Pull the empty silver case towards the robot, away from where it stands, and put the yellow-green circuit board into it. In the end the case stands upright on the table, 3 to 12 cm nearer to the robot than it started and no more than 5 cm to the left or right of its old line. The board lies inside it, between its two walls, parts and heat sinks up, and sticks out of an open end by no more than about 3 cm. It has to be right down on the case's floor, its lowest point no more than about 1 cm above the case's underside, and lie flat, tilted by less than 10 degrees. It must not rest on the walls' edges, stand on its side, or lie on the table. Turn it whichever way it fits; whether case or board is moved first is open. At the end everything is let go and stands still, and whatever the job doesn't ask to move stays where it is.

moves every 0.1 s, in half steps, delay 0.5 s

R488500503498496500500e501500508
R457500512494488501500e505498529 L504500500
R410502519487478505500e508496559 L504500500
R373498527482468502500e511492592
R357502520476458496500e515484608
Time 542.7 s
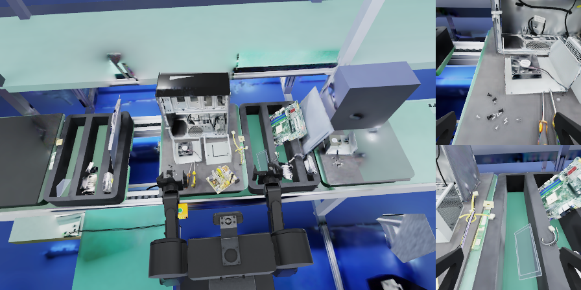C560 R552804400490535593599502510099e575818286 L436807389489536593599503510099e438817271

R355512506475456489500e517476614
R364522490472456481500e517468614
R384532476471458473500e515462610
R412534473475464471500e514458600
R440536472477470472500e514460582
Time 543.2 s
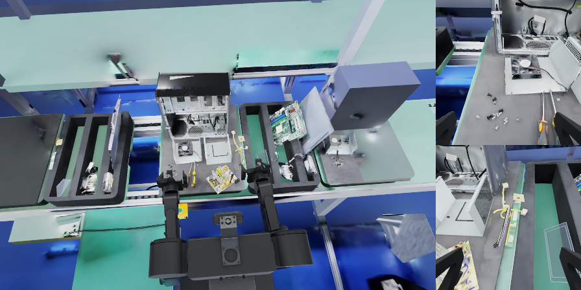C560 R531805401472545585596508528099e575817297 L436807389489536593599503510099e438817271

R470536479483480472500e512466561
R491524491492488481500e510476539
R504514500497496490500e510488517
R512510505
R511506507
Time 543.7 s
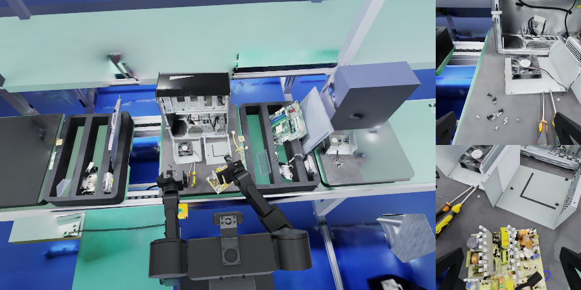C560 R499811395455570556580505559099e577810322 L436807389489536593599503510099e438817271

R511506507
R511504507
R511504507
R509502507
R506502505
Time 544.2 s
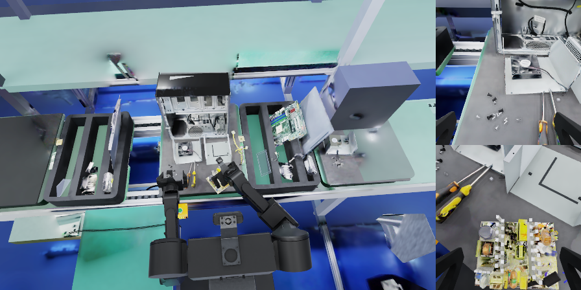C560 R495814391457577548576501565099e577806329 L436807389489536593599503510099e438817271

hold
hold
hold
hold
R498512504494500495491
R495524508489500491491
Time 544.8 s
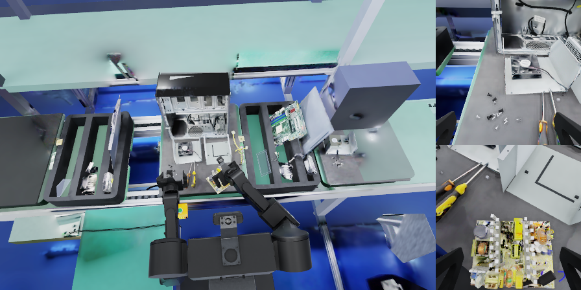C560 R497815392459577548576500565099e578805330 L436807389489536593599503510099e438817271

R489534511485500488479
R483536508483498490484
R475532506485498492492e479484534
R478518502490498497500e487484529
R484512502
R488516501498500500500
R488520497
R488518497496498500500e497492512
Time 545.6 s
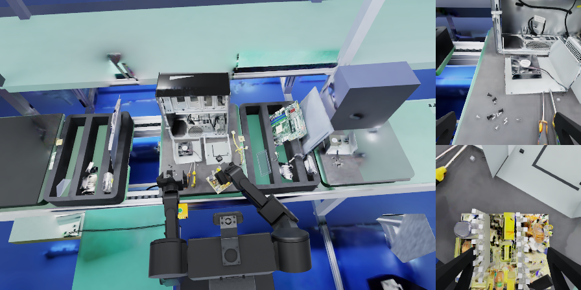C560 R498822395467586540577499564073e577803333 L436807389489536593599503510099e438817271

R486512497e499490514
R490510501500498500495
R497512506500502500495
R498514500
R496508496498500500460
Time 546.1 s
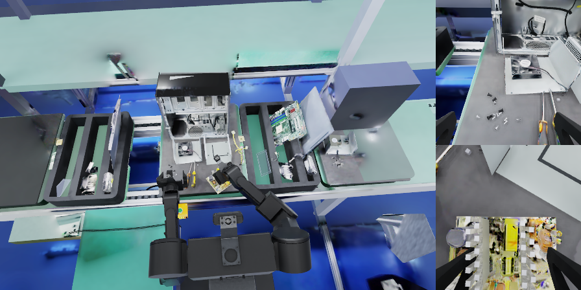C560 R496826396469588536576500564073e576801337 L436807389489536593599503510099e438817271

R494502495500498502460e502496504
R494502495500498502460e502496504
R498502498498500500460
R496502498498500502460
R496502498500500502460
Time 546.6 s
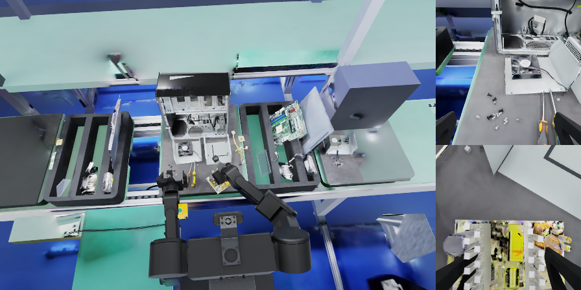C560 R495829397470588536576500565061e575800339 L436807389489536593599503510099e438817271

R496502498
R496502498
hold
hold
hold
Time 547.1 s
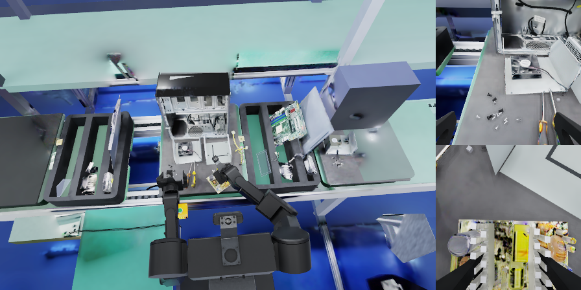C560 R494829396469588536576500565048e576799339 L436807389489536593599503510099e438817271

R498490500
R500482500
R517458496500498500490
R535434493
R554408503508494503490e568458521
R561392510511494507490e582444526
R569408513516492504490
R564438498512490503490
R553464493506494503490
R557472494506494503490e571456491
R563478492506492505490e580448488
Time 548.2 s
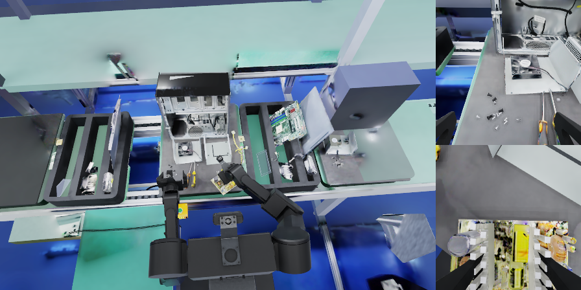C560 R503822393470591530575503566048e584796340 L436807389489536593599503510099e438817271

R571476497508492497490
R566474499508494499490
R559472494508492505490
R559476492506494503490e561454472
R573482495506496499490e563446470
